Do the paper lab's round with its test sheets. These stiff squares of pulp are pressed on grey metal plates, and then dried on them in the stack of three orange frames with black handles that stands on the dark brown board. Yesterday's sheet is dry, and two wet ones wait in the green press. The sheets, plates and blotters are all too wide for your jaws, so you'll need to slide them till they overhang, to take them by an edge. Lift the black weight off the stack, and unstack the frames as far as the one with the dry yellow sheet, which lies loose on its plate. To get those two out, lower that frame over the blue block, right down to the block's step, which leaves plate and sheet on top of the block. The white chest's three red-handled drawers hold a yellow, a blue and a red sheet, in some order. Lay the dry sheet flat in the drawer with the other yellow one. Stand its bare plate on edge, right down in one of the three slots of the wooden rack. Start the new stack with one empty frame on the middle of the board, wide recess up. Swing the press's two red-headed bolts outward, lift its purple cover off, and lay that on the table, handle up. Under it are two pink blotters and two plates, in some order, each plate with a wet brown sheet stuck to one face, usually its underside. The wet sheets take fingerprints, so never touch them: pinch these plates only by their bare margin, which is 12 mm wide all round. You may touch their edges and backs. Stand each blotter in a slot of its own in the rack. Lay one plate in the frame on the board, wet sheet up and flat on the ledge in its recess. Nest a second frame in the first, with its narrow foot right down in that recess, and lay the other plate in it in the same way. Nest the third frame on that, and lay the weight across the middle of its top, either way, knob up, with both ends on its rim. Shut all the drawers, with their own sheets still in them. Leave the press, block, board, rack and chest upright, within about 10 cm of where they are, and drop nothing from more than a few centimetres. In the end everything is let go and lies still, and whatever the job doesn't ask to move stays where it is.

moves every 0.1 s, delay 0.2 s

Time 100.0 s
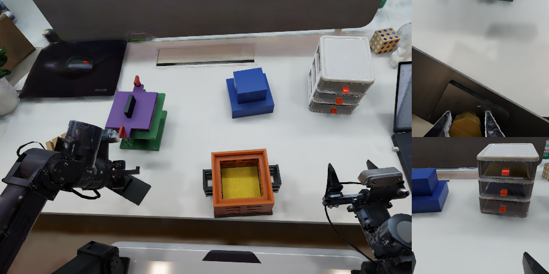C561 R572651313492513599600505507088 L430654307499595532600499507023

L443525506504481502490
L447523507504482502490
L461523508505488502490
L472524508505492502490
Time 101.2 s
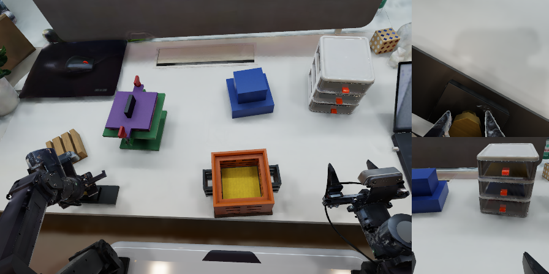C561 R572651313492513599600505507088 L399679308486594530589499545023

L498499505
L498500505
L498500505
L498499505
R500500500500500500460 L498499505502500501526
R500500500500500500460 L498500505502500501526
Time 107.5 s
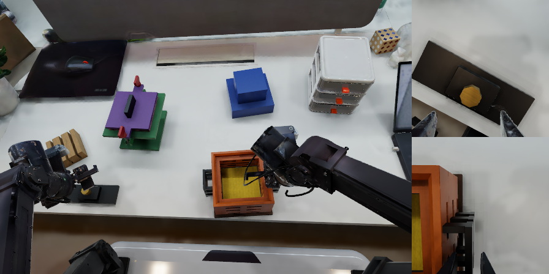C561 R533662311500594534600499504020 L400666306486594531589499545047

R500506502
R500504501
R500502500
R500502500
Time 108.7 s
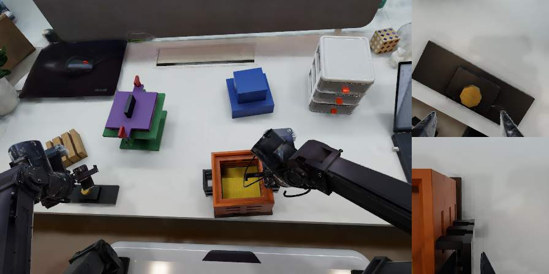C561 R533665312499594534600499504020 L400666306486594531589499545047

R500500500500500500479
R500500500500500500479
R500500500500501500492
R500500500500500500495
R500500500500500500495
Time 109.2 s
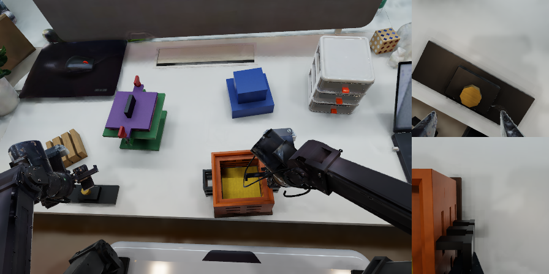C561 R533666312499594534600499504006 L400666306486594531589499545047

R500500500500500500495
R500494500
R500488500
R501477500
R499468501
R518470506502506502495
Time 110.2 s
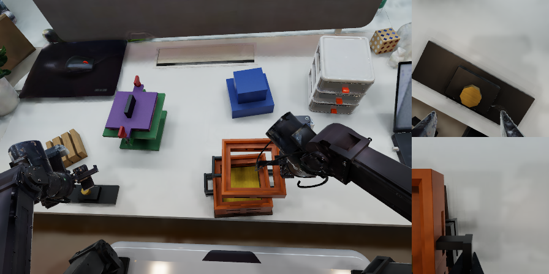C561 R543655315503594534600499494006 L400666306486594531589499545047

R571499520501519501495
R568507520501518501495
R565515521502518501495
R552529519502514501495
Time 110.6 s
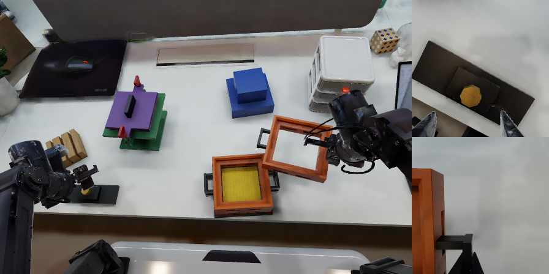C561 R569655320512594531595498469006 L400666306486594531589499545047

R542539518502511501495
R526540514503507502495
R517536513504504502495
R506528511504501501495
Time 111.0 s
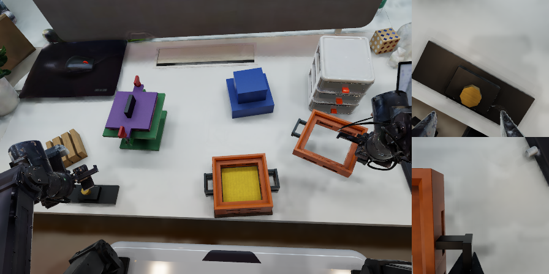C561 R593668324520595526586496448006 L400666306486594531589499545047

R501524510504500501495
R499515508504500501495
R499509507503500501495
R498502507503500501495
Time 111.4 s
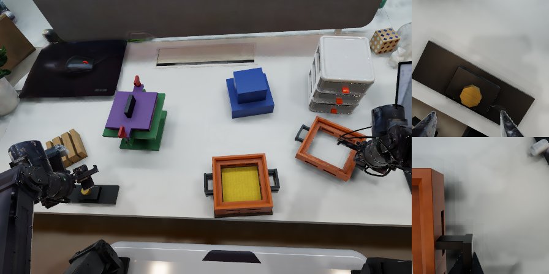C561 R596680325519595526584497446006 L400666306486594531589499545047

R498500506
R499499504
R499498503
R499498503
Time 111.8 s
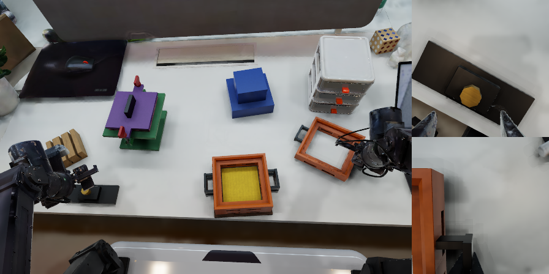C561 R596682326519594527584498446006 L400666306486594531589499545047

R499498503
R499498503
R499498503
R499498503
R499498503
R499498502
R499499502
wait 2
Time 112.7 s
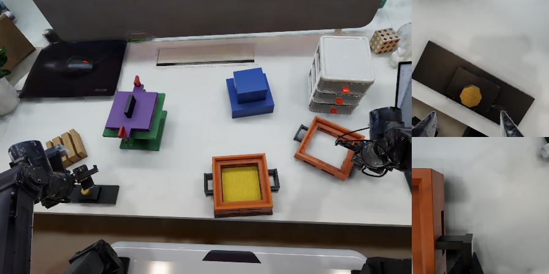C561 R596682326519594528584499446006 L400666306486594531589499545047

hold
hold
R500499500500500500514
R500499500500500500513
R500499500500500500510
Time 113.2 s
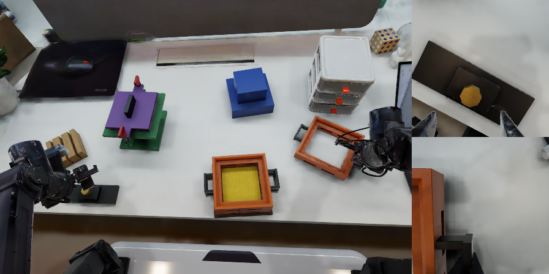C561 R596682326519594528584499446007 L400666306486594531589499545047

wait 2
R501500498
R501494497
R501488495
R497473492
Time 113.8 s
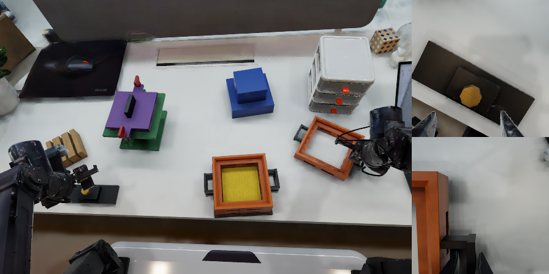C561 R596682327518594529585500447018 L400666306486594531589499545047

R493462489499499499500
R467467482501491499500
R445480476502485498500
R430489472502481498500
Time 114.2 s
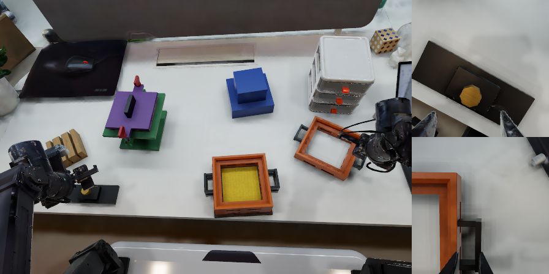C561 R592670326518593533586502449018 L400666306486594531589499545047

R431491474503481497500
R433491475504482497500
R435491476505483496500
R442491480505485497500
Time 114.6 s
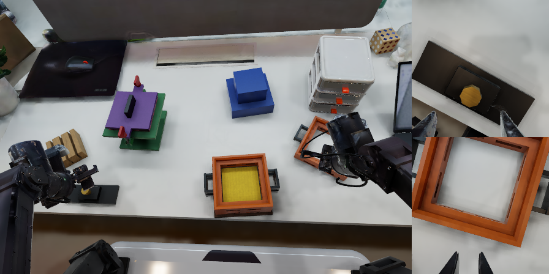C561 R564664318508591541597503475018 L400666306486594531589499545047

R449491484505488497500
R462494488504491497500
R470495490504493497500
R482497495503495497500
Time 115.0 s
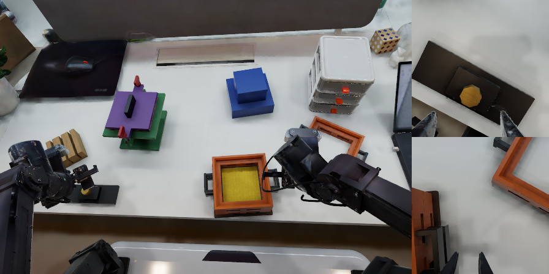C561 R540660312500588547600502497018 L400666306486594531589499545047

R489498497502497497500
R497499500502499497500
hold
R504500501
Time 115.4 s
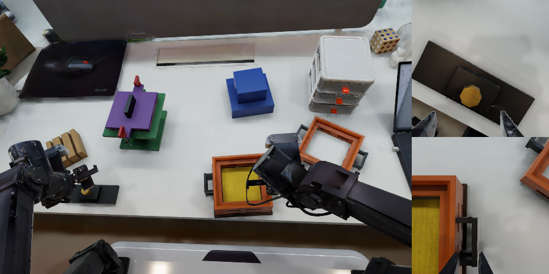C561 R532659309497587549600501504018 L400666306486594531589499545047

R503500501
R503500501
R504501502
R504501502
R504501501
R503501501
R503501501
R504501501
R504501502
R504501502
R504501502
R504501501
R503501501
R503501501
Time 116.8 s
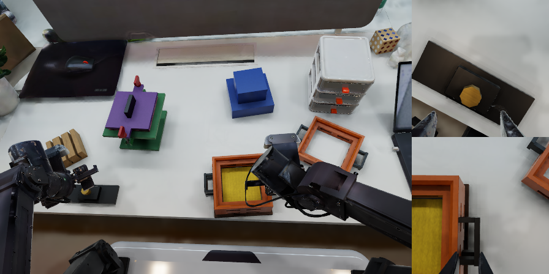C561 R532659309497587550600501504018 L400666306486594531589499545047

R503501501
R503501501
R503501500
R502501500
R502501500
R502501500
R503501500
R503501501
R502501500
R502501500
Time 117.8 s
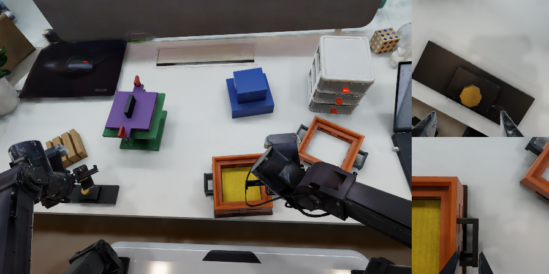C561 R532659310498586550600500504018 L400666306486594531589499545047

R502505501
R502510503
R502520505
R502526507
R501526508
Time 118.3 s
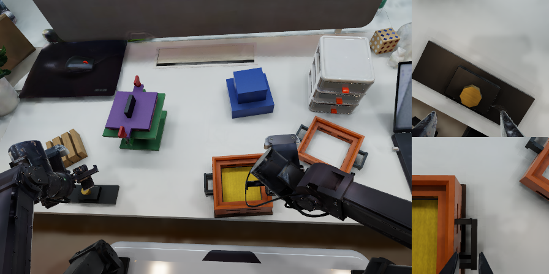C561 R533661310499587550600499504018 L400666306486594531589499545047

R499522508
R498515505
R498511503
R499506501
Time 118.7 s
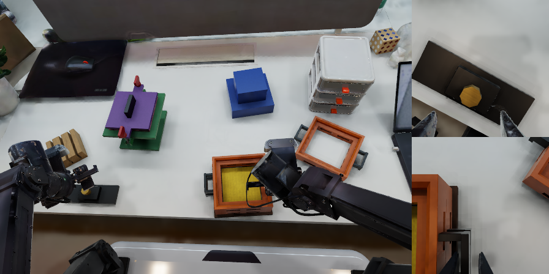C561 R534669312500586551600498503018 L400666306486594531589499545047

R499503500
hold
R499502499
R500502499
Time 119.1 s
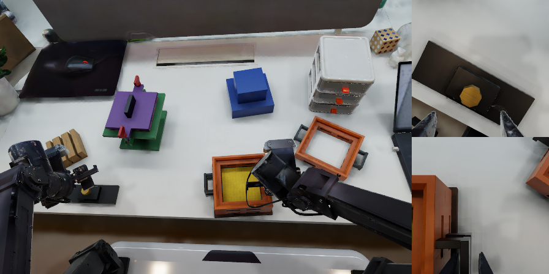C561 R533672313500586551600499503018 L400666306486594531589499545047

hold
hold
R499502499
R499502499
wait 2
R500501499499500500482
R500501499500500500482
R501501500500500500493
R501500500500500500495
R501501500500500500495
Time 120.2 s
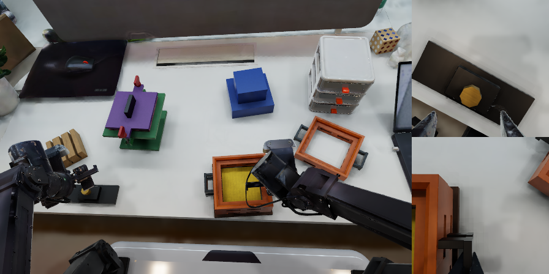C561 R533672313499586551600499503006 L400666306486594531589499545047

R501501499500500500495
R501494499
R501488500
R501476500
R499466501
R487469519501499501495
R477478536501497501494
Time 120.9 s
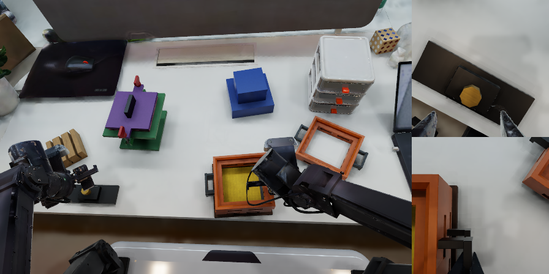C561 R534667313500587549600498504006 L400666306486594531589499545047

R465489553501494501495
R459492562501492501495
R455496566502492502495
R455498566502492503495
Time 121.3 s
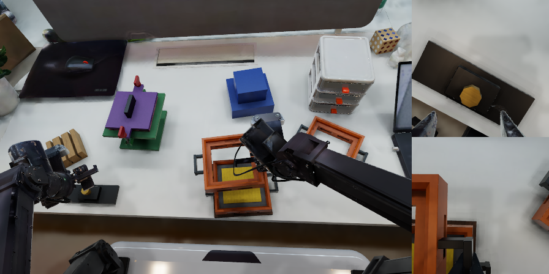C561 R527661324499587549600497507006 L400666306486594531589499545047

R459510558502492502495
R464519551502493502495
R474528536501495501495
R480529526502497502495
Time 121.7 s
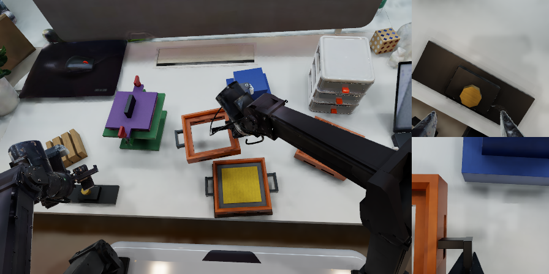C561 R511665351494587549599498517006 L400666306486594531589499545047

R488524514502498503495
R491519508503499504495
R494511505503500504495
R495508505502500503495
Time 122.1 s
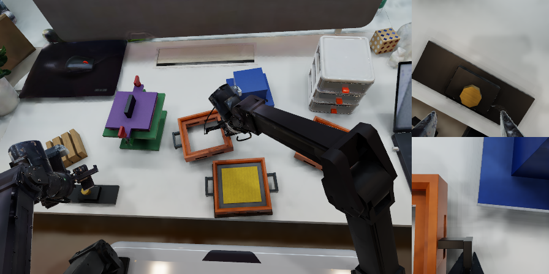C561 R507678359493587548598497521006 L400666306486594531589499545047

R496501504
R497500502
hold
R499499501
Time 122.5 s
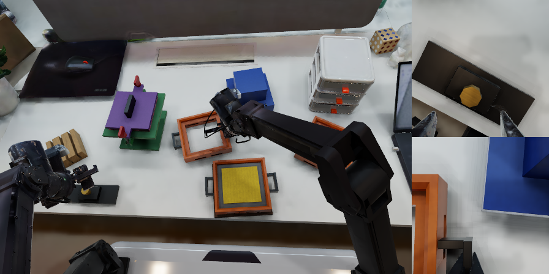C561 R506681360491586550598498521006 L400666306486594531589499545047

hold
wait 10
R499499501500500500514 L500500500500500500473
R499499500500500500513 L500500500500500500473
R500499500500500500511 L500500500500500500483
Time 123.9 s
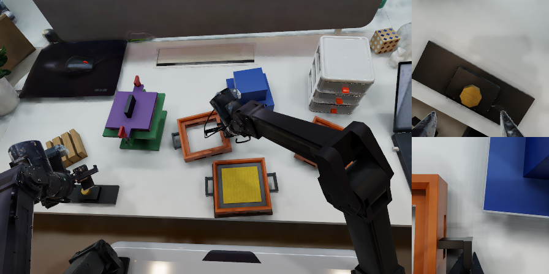C561 R505682360491586550598499521006 L400666306486594531589499545047

hold
hold
hold
hold
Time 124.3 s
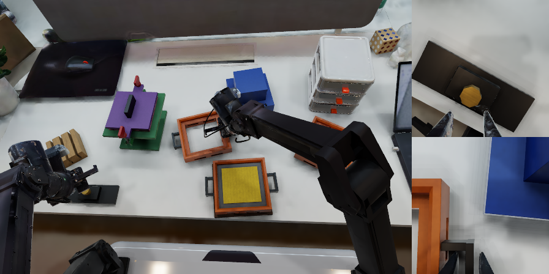C561 R505681360490586550598499521018 L400666306486594531589499545021

R502497498 L506500500
R502493497 L513500501501502500500
R503483495 L529501500502504500500
R504472494 L540502499503505500500
R503470494 L556502500505506500500
R502474494 L565502500506506501500
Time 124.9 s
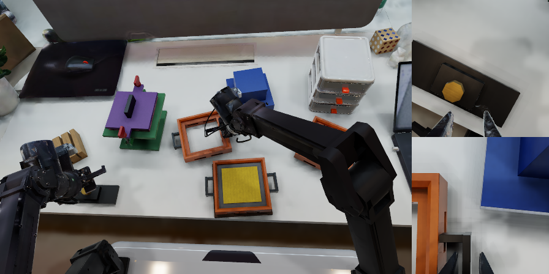C561 R506678359491587549598499521018 L407666307487593534592498539021

R501484495 L571502500506506501500
R501488496 L570501500507504502500
R501493498 L570501501508504502500
R501495499 L570498503509504501500
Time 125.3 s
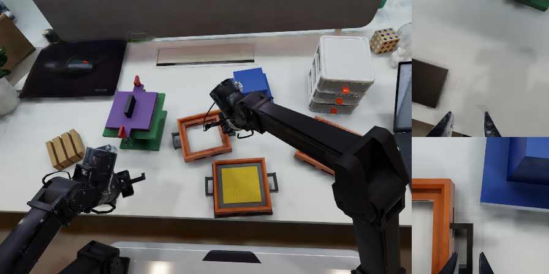C561 R506671358490586550598499521018 L434666306492590543597497524021

R500496500 L570497506510504501500
R500496500 L569497506510505501500
R500496500 L561497506510505501500
R501497499 L553497505509505500500
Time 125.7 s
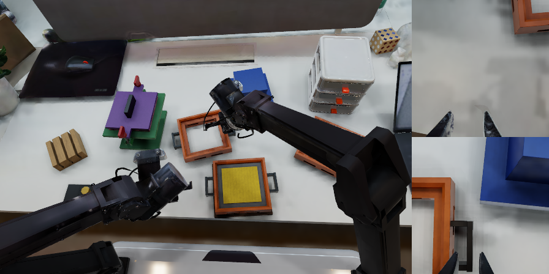C561 R506670357490586549598499521018 L462667305495586550599499512021

R501497500 L540497505507504501500
R500498500 L531498504506503501500
L520498504505501501500
L515498503504501501500
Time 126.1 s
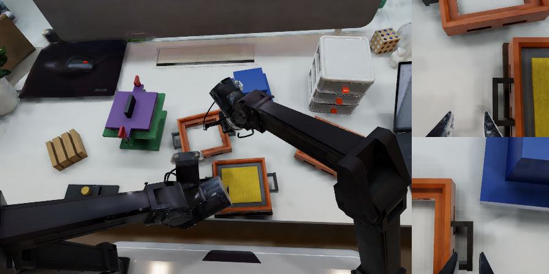C561 R506669357490586550598499521018 L481666305500582557600498504021

L507498503
L501499502
L498499502
L498499502
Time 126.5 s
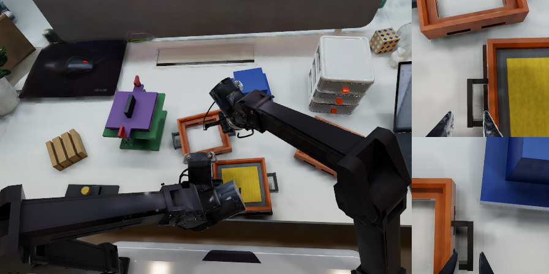C561 R506669357490586549598499521018 L487666305501580559600498502021

L498499502
L498499502
L498499502
L498499501
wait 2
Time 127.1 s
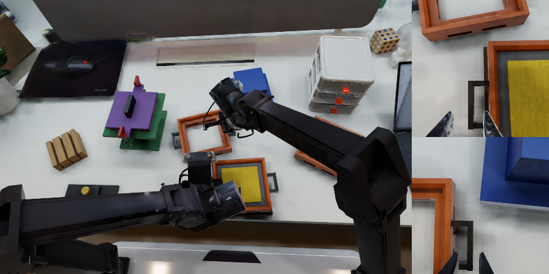C561 R506669357491586550598499521018 L487666306500580560600498502021

hold
L499505501
L499509503
L499519506
L499525509
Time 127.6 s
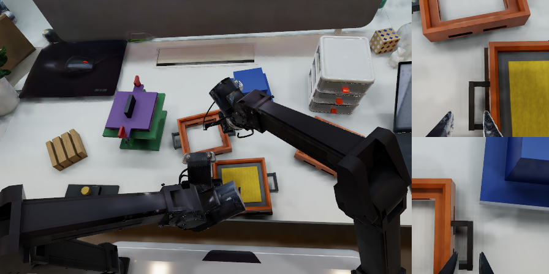C561 R506669357491586550598499521018 L486667306500579561600499502021

L500525509
L501521508
L502516505
L502512503
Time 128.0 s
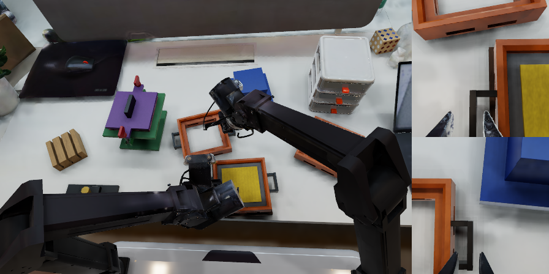C561 R506669357491586550598499521018 L485675309499579561600499503021

L502506501
L502503500
L501502499
L501503499
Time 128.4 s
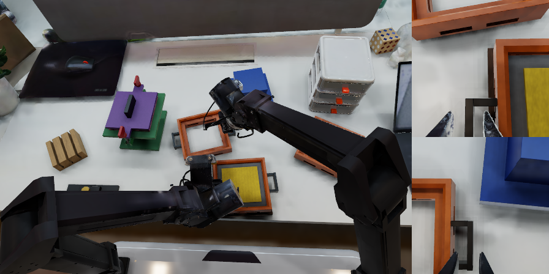C561 R506669357491586550598499521018 L486678310499579562600499503021

L501503499
L501502499
L501502498
L501502499
L500502499
L500502499
L501502498
L501502498
L500502499
L500502499
L501502499
L501502498
L501502498
L500502499
L500502499
L500502499
L501502499
L501502498
L501502498
L500502499
L500502499
L501502499498500500479
L501502498498500500479
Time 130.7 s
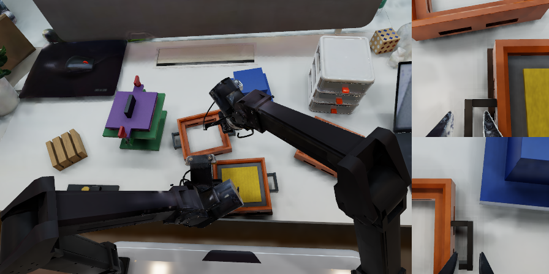C561 R506669357491586550598499521018 L486678310499579562600499503021

L500502498498500500491
L500502499498500500495
L499502499498500500495
L500502498498501500495
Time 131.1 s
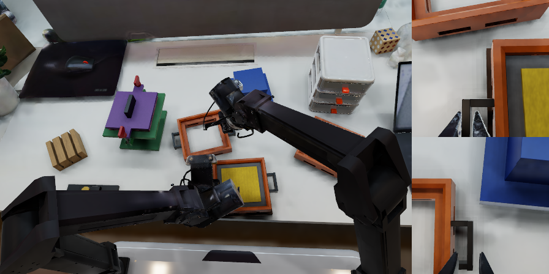C561 R506669357491586550598499521018 L486678311499579562600499503006

R505497498 L500502498
R510494495502500500500 L500502498
R521488491504501501500 L500502498
R529484489506501501500 L500502498
R540476485508501502500 L500502498
R549471481510502502500 L500502498
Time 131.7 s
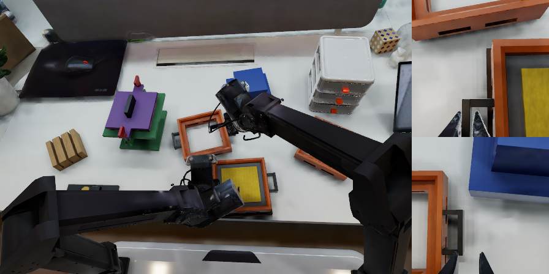C561 R510667354490585551598499520018 L486678311499579562600499502006

R554467478512502502500 L500502498
R555466478512502501500 L500502498
R555467478512501501500 L500496498
R556468477512501501500 L500489499
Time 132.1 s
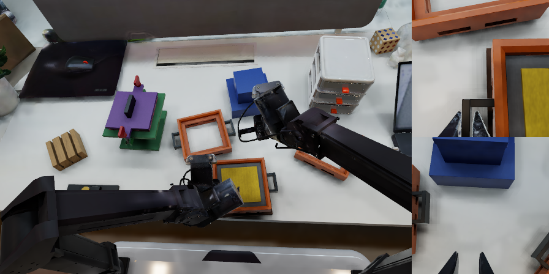C561 R531653345490577563599499516018 L486678311500579561600499502006

R553469477511500501500 L500477499
R549471478509499501500 L501466502
R542477479507499501500 L507457524505498498495
R536482481506498500500 L513454543506497497495
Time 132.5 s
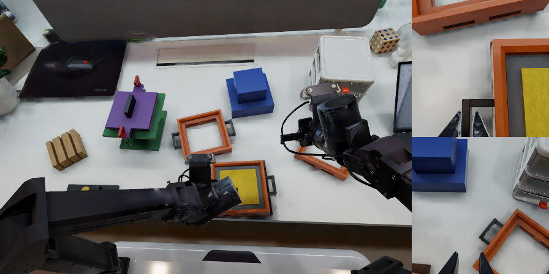C561 R550641336492567574599499512018 L485677309499582557600501501006

R526488485504498500500 L516454563506497498495
R519491489503498500500 L517457570506498499495
R512496493 L517458573505499500495
R508498495500497500500 L517457573505499500495
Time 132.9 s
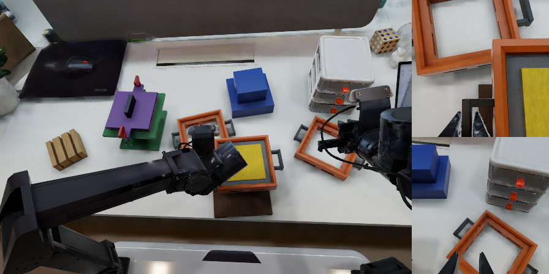C561 R567630328493558581600499509018 L490661323499582557600499503006

R503501498 L516460574505499500495
R498501500 L513463575506498499495
R496502501 L506472576507497500495
R497502501 L501478576508497500495
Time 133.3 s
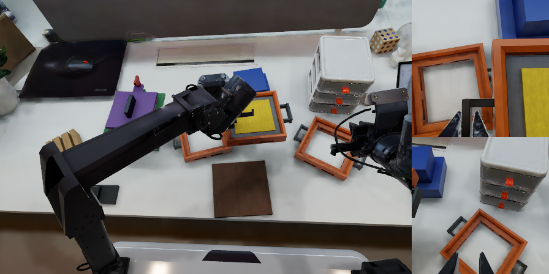C561 R571628325493557582600499510018 L497649350498581558600499505006

R497502501 L496487569509497500495
R497502502 L493493561509497500495
R497502502 L495499545507497500495
R497502502 L498504534505498499495
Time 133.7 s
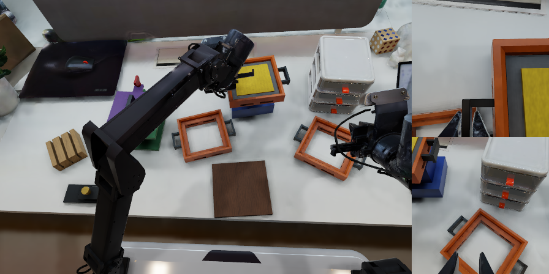C561 R570628325492557582599499510018 L498647376495579562600500508006

R497502502 L501503518504499499495
R497502502 L502499511504499498495
R498501501 L503491508505499497495
L503488509506499497495
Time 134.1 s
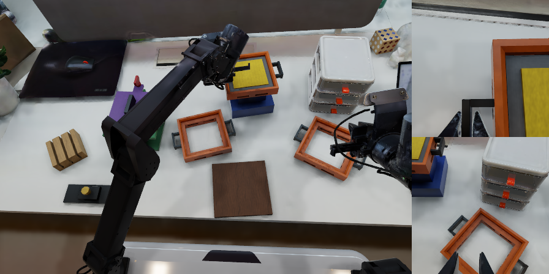C561 R570629325492557581599499511018 L496653385493579561600502509006

L502487508506498498495
L502487508507498498495
L502486508507498498495
L502485508507498498495
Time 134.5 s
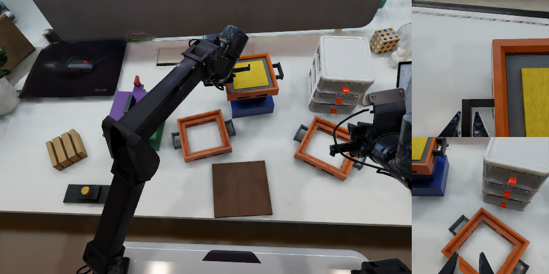C561 R570629325491558581599499511018 L497654385494580560600501508006

L501482508507498498495
L501482508507498498495
L501482508507498498495
L502483508507498498495
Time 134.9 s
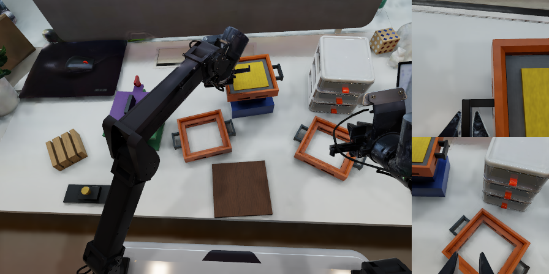C561 R570629326491557581599499512018 L497655385494580560600501508006

L501483508507498498495
L501486506506498498495
L501487505505498499495
L500487505505498499495
L500487505505498499495
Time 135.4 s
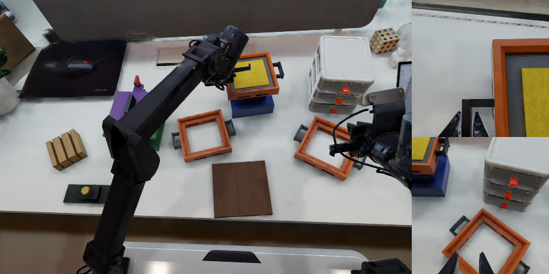C561 R570629326491557581599499512018 L497654386494579561600500509006

L501489505505498499495
L500489505505498499495
L500489504504498499495
L501489504505498499495
L501490504505498499495
L501490505505498499495
